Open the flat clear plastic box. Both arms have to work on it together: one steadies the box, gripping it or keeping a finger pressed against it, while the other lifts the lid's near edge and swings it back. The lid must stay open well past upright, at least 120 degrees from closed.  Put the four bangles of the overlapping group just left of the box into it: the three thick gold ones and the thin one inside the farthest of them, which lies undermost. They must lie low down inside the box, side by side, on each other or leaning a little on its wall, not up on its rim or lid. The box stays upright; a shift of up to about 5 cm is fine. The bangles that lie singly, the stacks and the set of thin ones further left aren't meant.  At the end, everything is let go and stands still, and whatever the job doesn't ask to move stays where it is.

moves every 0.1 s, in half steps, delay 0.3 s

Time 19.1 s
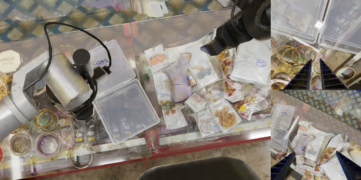C574 R551693340462589525575514565104e618638279 L461735302499600501570501429022e418661258

L498516498e498490502
L496510501
L498510502
L498508502
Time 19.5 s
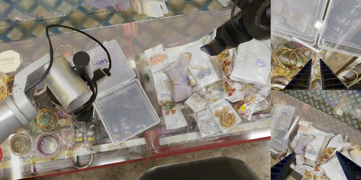C574 R551693340462589525575514565104e618638279 L461738301499600500570500428022e418661258

L500510500
L498508498500500500479
L498506498500500500479
L498504500500500500492
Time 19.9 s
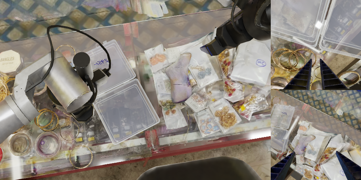C574 R551693340462589525575514565104e618638279 L461740302499600500570501429022e418661258

hold
hold
hold
hold
